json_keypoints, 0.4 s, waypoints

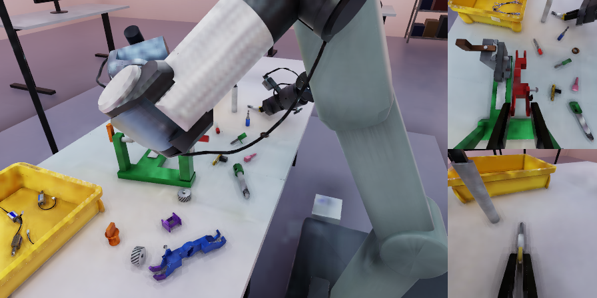R 199 -408 17, 78 -26 -57, -32 -95 -1, 6. L 352 22 151, 10 -55 -83, -98 -20 1, 28. Camera -87 676 538, 33 -77 -54, -92 -39 -1
{"right": {"points": [105.9, -376.8, 85.5, 203.5, -395.9, 17.1, 195.3, -420.1, 16.9]}, "left": {"points": [339.8, 87.1, 250.9, 328.4, 16.8, 151.4, 375.4, 26.3, 150.9]}}

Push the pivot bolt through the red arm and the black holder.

{"right": {"points": [106.0, -376.9, 116.8, 202.7, -398.6, 48.4, 196.2, -417.5, 48.2]}, "left": {"points": [339.8, 87.1, 250.8, 342.2, 19.7, 151.1, 361.8, 23.6, 150.9]}}
